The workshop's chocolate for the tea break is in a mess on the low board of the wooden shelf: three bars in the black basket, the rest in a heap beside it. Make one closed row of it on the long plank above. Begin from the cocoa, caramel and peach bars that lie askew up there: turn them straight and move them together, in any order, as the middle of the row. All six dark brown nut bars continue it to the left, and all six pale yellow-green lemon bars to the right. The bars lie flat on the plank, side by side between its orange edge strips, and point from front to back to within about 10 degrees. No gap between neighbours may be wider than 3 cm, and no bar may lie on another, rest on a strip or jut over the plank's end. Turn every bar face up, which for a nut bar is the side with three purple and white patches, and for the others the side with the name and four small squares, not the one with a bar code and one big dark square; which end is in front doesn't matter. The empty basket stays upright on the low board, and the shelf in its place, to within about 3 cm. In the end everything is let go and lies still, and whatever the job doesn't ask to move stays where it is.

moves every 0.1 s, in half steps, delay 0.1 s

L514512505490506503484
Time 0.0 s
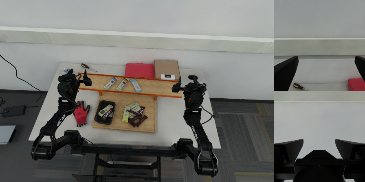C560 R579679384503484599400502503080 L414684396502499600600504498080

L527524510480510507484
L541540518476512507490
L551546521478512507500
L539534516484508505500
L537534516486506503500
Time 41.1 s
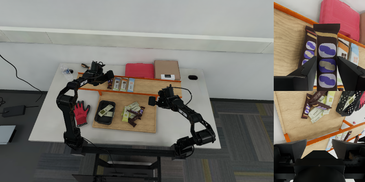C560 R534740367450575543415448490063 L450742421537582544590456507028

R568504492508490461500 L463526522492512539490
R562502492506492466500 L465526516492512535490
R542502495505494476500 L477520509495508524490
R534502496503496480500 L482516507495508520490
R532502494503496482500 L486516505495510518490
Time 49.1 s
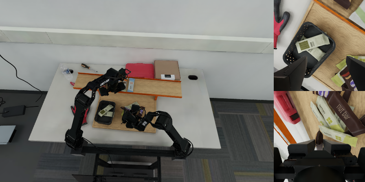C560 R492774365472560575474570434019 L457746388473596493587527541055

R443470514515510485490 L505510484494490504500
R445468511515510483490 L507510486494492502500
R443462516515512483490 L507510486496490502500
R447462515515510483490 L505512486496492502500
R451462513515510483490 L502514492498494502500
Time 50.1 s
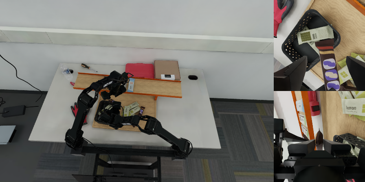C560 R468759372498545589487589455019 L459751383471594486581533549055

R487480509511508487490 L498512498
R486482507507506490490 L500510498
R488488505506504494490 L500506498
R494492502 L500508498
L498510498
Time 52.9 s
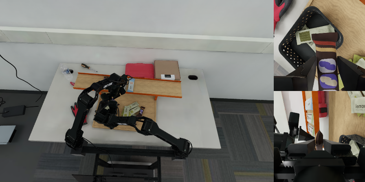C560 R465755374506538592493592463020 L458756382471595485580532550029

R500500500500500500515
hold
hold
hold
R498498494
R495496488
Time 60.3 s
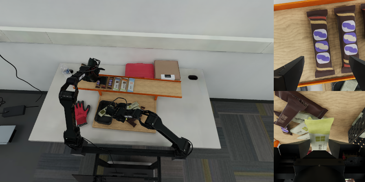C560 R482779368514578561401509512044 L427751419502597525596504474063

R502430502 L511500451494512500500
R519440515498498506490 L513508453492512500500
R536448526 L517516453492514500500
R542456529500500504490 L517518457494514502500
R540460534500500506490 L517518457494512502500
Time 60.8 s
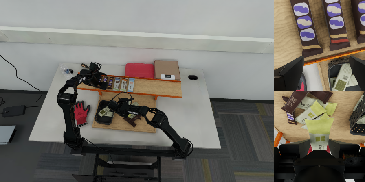C560 R487765371511579560401506511044 L430753407504598519593503463063

R543464541500498506490 L519522457494512500500
R543468545500498506490 L518524459494512500500
R537470550 L520524459494514500500
R537474554498498504490 L520526459492514500500
R535478554498498504490 L518526461494514500500
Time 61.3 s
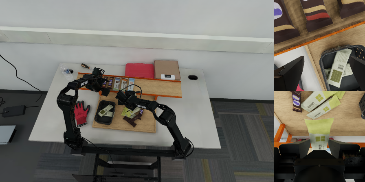C560 R497757382507580560401501510044 L435758397505599514588502453063

R530478558500498506490 L518528463494514500500
R526478563500498506490 L518534459492514502500
R526478563500498506490 L520532463492512502500
R524484563500498504490 L516534465492512500500
R520488565500498504490 L516534467494514500500
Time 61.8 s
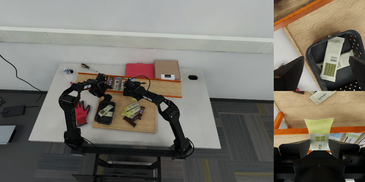C560 R504752397503581559401497509044 L440765388505600507582500443063

R518488565500498506490 L514534471494514500500
R516496561 L511532475494512502500
R509500554498500504490 L507528482494510500500
R505502544 L507524484496510500500
R504500536500498504490 L505520486496508500500
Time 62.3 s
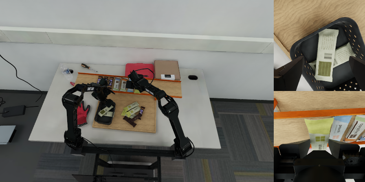C560 R508751412499581559401493509044 L442773382505600502576497435063

R504502526 L504514492
R501508516 L502514492496506502500
R501512512500500502490 L502514496496506502500
R501512512 L502512496496506500500
R501510510500498502490 L502508498498506500500
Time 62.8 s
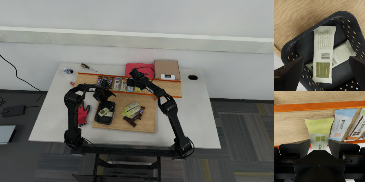C560 R508753417498581558401491508044 L443776380505600499573496431063

R498508508 L502510496
R498508508498500502490 L502510498498504500500
R500508508 L500510496498504500500
R500506508500500502490 L502506496
R500504504
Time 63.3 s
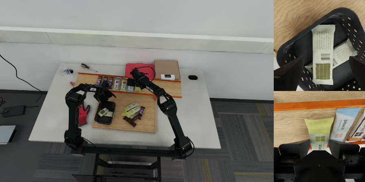C560 R509755419496582558401490508044 L443778379505600497570495429063

hold
hold
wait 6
R498510502500500502490 L498526496498502500500
R496520502502498504490 L496550494
R496524502 L496556492
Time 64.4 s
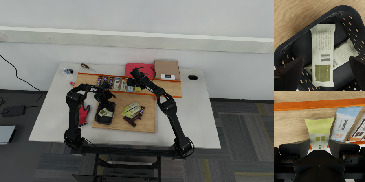C560 R508757419495581558401489508044 L443782378505600496569494428063

R500524500 L498544496
R500516500 L500532498
R500514498 L500526498
R500508498 L500518500
R500504500 L500512498
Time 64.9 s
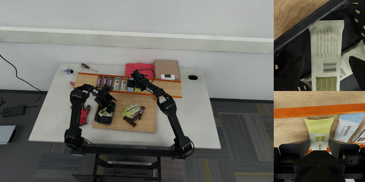C560 R508761419494581559401488507044 L443791377505600496569494428063

R500502500500500498514 L500506498
R500500502500500500510 L500504500
R500502500500500500507 L500504498500500502465
L500502500500500500465
L498500500500500500477
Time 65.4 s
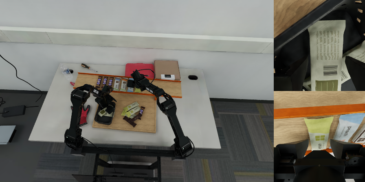C560 R508761419494581559401488507053 L443792377505600496569494428048

L500500498500500500487
R500488502 L500502498500500500486
R500476500 L500500500500500500486
R500460498503504512500 L499490488
R500450498507508522500 L499480476
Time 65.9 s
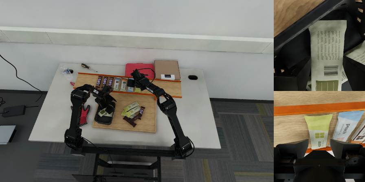C560 R508758419494581559401487507053 L443792377505600496569494428044

R509444485510512531515 L496466462500494492490
R515440475512512537515 L495456452499486484490
R520452465510510535510 L495448450501482478490
R520462461510510531500 L495444454501480476490
R514474465507508524500 L498452462499484480490
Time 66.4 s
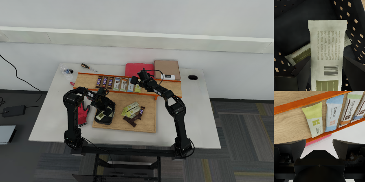C560 R511745415479571567409460514067 L441782366516599497574486435044

R510476461507508524500 L498448466497484480490
R511478455508508526500 L500440468497484476490
R509482457507508524500 L500444474499484478490
R503480458508508526500 L505442482497486478490
R499480452508508528500 L509434483497484476490
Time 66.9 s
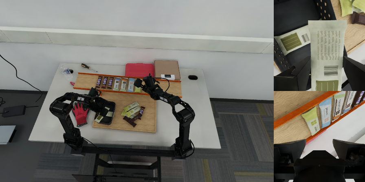C560 R514738405471561574421441517067 L441769359534594499579471446044

R497484456507508524500 L509438489497486478490
R493488454505508524500 L516440493495488478490
R487482453508508528500 L520432505494486474490
R489486457508508526500 L520438507495488476490
R485488459508508526500 L525442516495490476490
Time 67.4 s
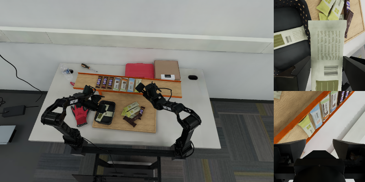C560 R512734394464549580437424518067 L444753357552585500577452458044

R477486455510508525500 L531442522492490474490
R477488459507508524500 L532446524493490476490
R474486464508510526500 L534448528493490476490
R470486464508510528500 L538448536490492475490
R470490466507508524500 L536454534493494476490
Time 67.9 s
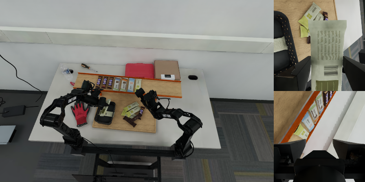C560 R507730384462534586456411516067 L452740363568573500569435469044

R468490470507508524500 L536460538490494475490
R462490472508510528500 L541462544488496473490
R464490474508510526500 L539464542491496477490
R461490480508508526500 L539466542491498477490
R455490485508508526500 L545468545486498475490
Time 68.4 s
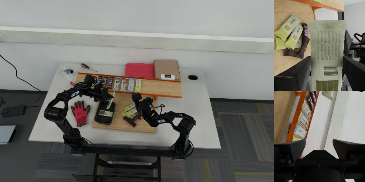C560 R498727377463520591478403512067 L461731373582557497555419479044

R459490486507508524500 L541472542489500477490
R456488495508510526500 L541476544486502475490
R450490503508510528500 L545476545486504473490
R458490505508508526500 L536478538489504477490
R465492514507508524500 L532484528487506479490
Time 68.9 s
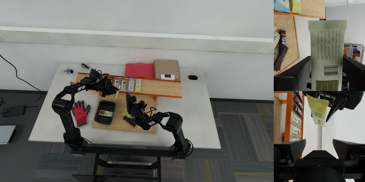C560 R486724375467505594500400506067 L472726384592537491537407490044

R469494522507510524500 L529490522487508477490
R471494520507508524500 L527492518489508479490
R479496517503504512500 L513494509493504488490
R483496515 L504496504
R487498513
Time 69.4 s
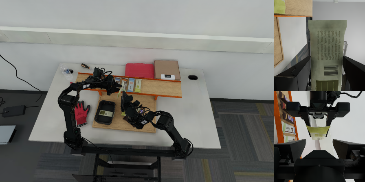C560 R479723379473496596516401500067 L477724388596523485522403498044

R489498511
R493500508
R492500506
R492500506
R493498508
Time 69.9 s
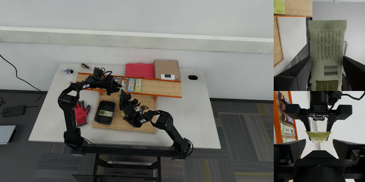C560 R477723382473496596516401500067 L477724388596523485522403497044

R493500508
R494500504
hold
hold
hold
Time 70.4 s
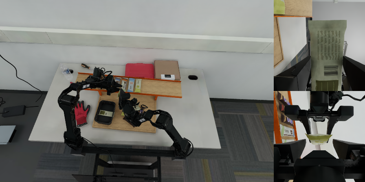C560 R476723383473496596516401500067 L477724389596522485522403497044

hold
R498500500
R494498500
R498498502502500500462
R498498500502500502462
R498500498500500500474
R498500500500500500487
R500500500500500500487
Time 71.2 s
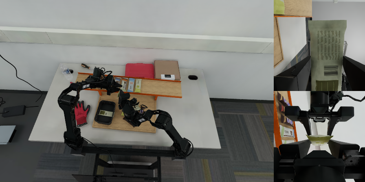C560 R475723383472496596516401500044 L477724389596522485522403497044

R498500498500500500487
L500502500500500500523
L500502500500500500523
L500502500500500500518
hold
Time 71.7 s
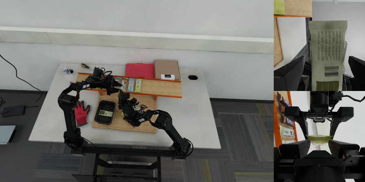C560 R475723383472495596516401500044 L477724389596522485522403497063

hold
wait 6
R508502496500500494490 L494498494
R513502489497498488490 L487498489
R522510495497498476490 L481496481
R528514504494498468490 L477496477
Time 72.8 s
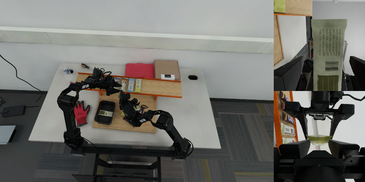C560 R477723382472498596510401501044 L476724387596522485522403497065

R535520514494496464490 L470498472510498505500
R539524520494496464490 L466496470521498513500
R537524522496496464490 L464510474529500518500
R540522526496496462490 L469524478533504520500
R540524526494496462490 L473538482535506520500
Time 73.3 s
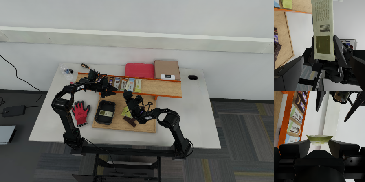C560 R485728386470511595480402506044 L468725380594533488531406483065

R540526528494496462490 L475542485535506522500
R538524528494496464490 L477544489533508522500
R538524526496496462490 L479544491533510522500
R538524528496496462490 L479544491533512522500
R538524530494496464490 L477546491534514524500
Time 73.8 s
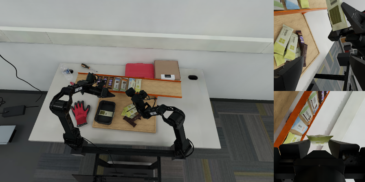C560 R495735393473526593450414509044 L462735377585552494544423454065

R538522530494496464490 L478544493532516524500
R538526528494498462490 L479546491530516524500
R538526528496498462490 L479546491529518522500
R540526528494496464490 L478546493529520522500
R538526528494496462490 L478544493527522522500
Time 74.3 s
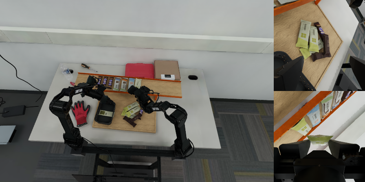C560 R505741400481538590425435511044 L457746374572569498548448429065

R538526530494496462490 L478544493526522524500
R536526528496496462490 L478546493526522524500
R538524530496498464490 L478544493523524523500
R538526528494498464490 L478546493521526523500
R538526528494496462490 L476544493522526525500
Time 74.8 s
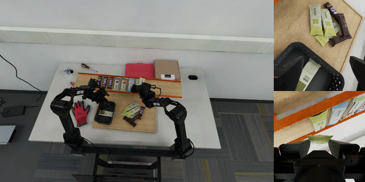C560 R514747408491547588408462511044 L451757372557582501539474412065

R534526526494496462490 L475546491520528525500
R532528524494496462490 L476544493519528523500
R525526518494498464490 L475544491517530523500
R519524513494496462490 L476544493515530523500
R508514505497498478490 L476544493513530523500
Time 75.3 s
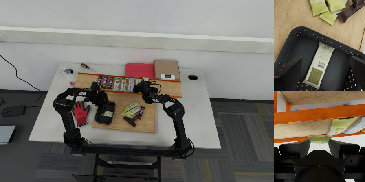C560 R522754413504552585401494509044 L445768370540592503518495402065

R502506502500500492490 L478538493513528521500
L486526495509520513500
L488522497507516512500
L490520499505516512500
L492520496505516512500
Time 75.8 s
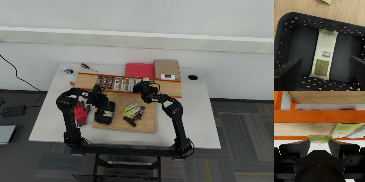C560 R523755414507553585400501508044 L441776369528596504498504400065

L492516498505514510500
L496510498502508506500
L496510498502510506500
L498510500502514508500
L498512500505516510500
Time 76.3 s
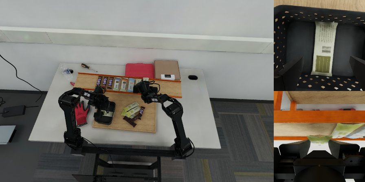C560 R523755414507553585400501508044 L440779368521598504487507401065

L498510502505514510500
L496510500503512510500
L498504502502506506500
hold
hold
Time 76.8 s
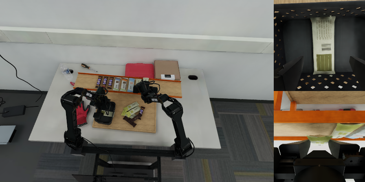C560 R523755414507553585400501508044 L439781368515599504476508403065

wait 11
R500512498 L498526502498498500500
R500524498 L498552502496496502500
R500528500 L500554504
R500522502 L500544504
R500516502 L500532504
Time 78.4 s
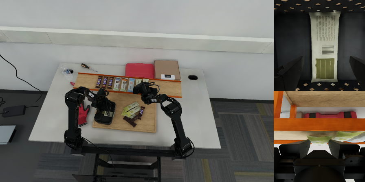C560 R523760414507553585400501508044 L439789369514599503479506403065

R500508502 L500526502
R502506500 L500518502
R502504500 L502512502
R502502500500500500514 L500508500
R502502500500500500511
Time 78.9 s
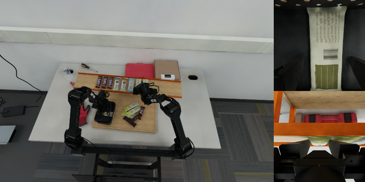C560 R523761414507553585400501508045 L439795369514599503479506403065

R500500502500500500508 L502500502500500500464
L502502500500500500464
L502502502500500500475
L498500500500500500486
R500490500 L500500500500500500486
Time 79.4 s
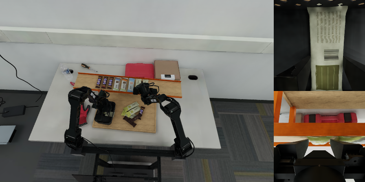C560 R523761414507553585400501508053 L439795369514599503479506403044

R500480500 L500502498500500500486
R500466500 L500496500
R500454500 L500490500
R500468502 L500480502
R500488502 L502474500
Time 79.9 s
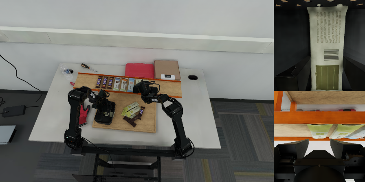C560 R523755414507553585400501508053 L439794369514599503479506403044

R498500500 L500464500
L500460498
L500468500
L500476498
L500476500
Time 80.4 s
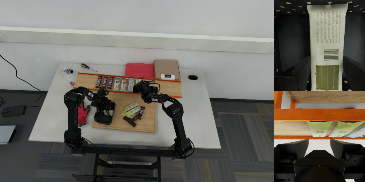C560 R523754414507553585400501508053 L439786369514599503478506403044

L498478500
L500482500
L500486502
L500486502
L500486500
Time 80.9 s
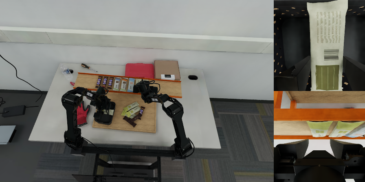C560 R523754414507553585400501508053 L439782369514599503478506403044

L500486502
L500488504
L502494502
hold
hold
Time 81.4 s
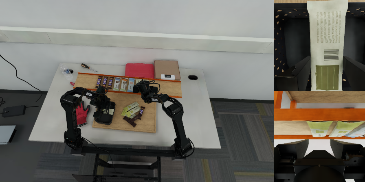C560 R523754414507553585400501508053 L439780369514599503478506403044

hold
R500492498493498508500 L502488504505500492490
R498484498485496515500 L504478502513500485490
R494476492477494523515 L514468503517500479490
R489472487474494528515 L520464507519502477490
R485464483472494530509 L529458508518502475490
R481462479472492530500 L535454510520500475490
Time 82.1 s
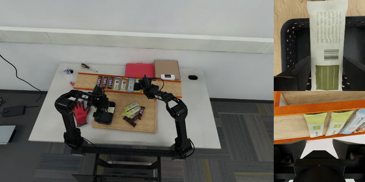C560 R521749412495566575401485506067 L442773370529595515480521404044

R479460477472492530500 L541450514520500475490
R480460475472492530500 L543448513518500475490
R478460473472492530500 L543446513518500475490
R478460475472492530500 L543446513520500475490
R478460475472494530500 L543446513520500475490
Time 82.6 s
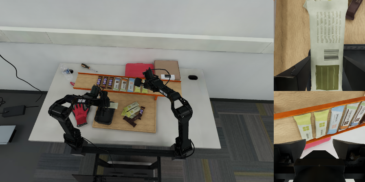C560 R516739406472578556408462507067 L452761373548582530487541410044

R478460473472494530500 L543444513520500475490
R480460473472494530500 L543444511518500475490
R478460473474492532500 L541442512518502475490
R478462473472492530500 L539442514520502475490
R478462475472492530500 L541442512520500475490
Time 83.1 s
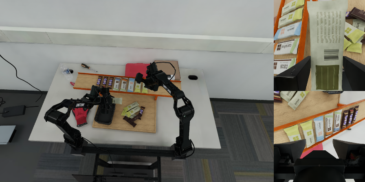C560 R511729400449578535420442515067 L463747377564564543498558418044

R478460475472494530500 L541442512520500475490
R478460475472494530500 L539442512518500475490
R478460473472494530500 L537440512518500475490
R478460473472492530500 L537440510520500475490
R478460473470492530500 L537442510521502477490
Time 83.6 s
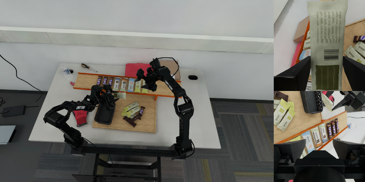C560 R505719394429569514436428527067 L472733380575540552512570429044

R478460473472492530500 L537440510520502475490
R476462473472494530500 L535442512518500475490
R476460473472494530500 L535440512518500475490
R472466472470492530500 L531446510518500475490
R472470476474492530500 L527452510519500477490
